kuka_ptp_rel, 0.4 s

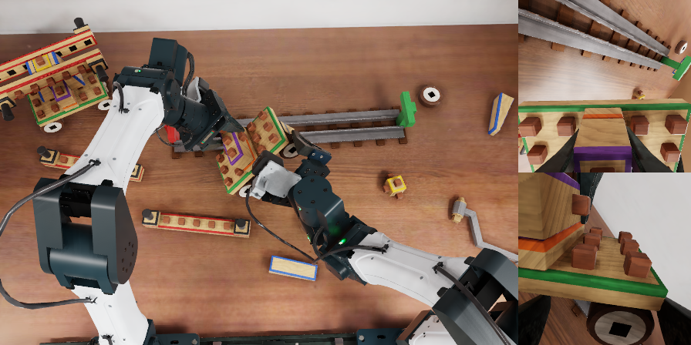R joints 42 89 31 38 21 -39, 347 -17 159, 89 32 -32, 45 -58 68, 87. L joints -10 114 92 -57 38 -39, 394 77 153, 4 -64 -77, 42 -68 60, 31. Camera 31 29 898, 35 0 -94, -3 -100 -1

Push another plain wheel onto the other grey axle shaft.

R: PTP_REL {A1 5.85, A2 -19.00, A3 0.06, A4 -22.09, A5 6.21, A6 4.86}
R: GRIP(87.9)
L: PTP_REL {A1 -0.21, A2 -0.10, A3 -0.16, A4 0.22, A5 -0.02, A6 -0.26}
L: GRIP(0.0)
